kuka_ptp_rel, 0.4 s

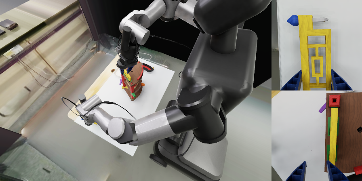R joints -103 -35 75 -92 -89 79 22, 390 39 305, 19 9 -98, -49 -85 -17, 29. L joints -51 42 -45 -49 57 62 72, 499 333 46, 22 4 -97, 8 -100 -3, 40. Camera 104 436 910, 24 -45 -86, -88 -47 0

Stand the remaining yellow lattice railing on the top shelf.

R: PTP_REL {A1 3.86, A2 -6.72, A3 2.02, A4 -16.95, A5 19.67, A6 -11.03, A7 14.84}
R: GRIP(29.8)
L: PTP_REL {A1 -0.40, A2 5.35, A3 3.82, A4 -10.48, A5 0.52, A6 8.92, A7 -19.06}
L: GRIP(0.0)
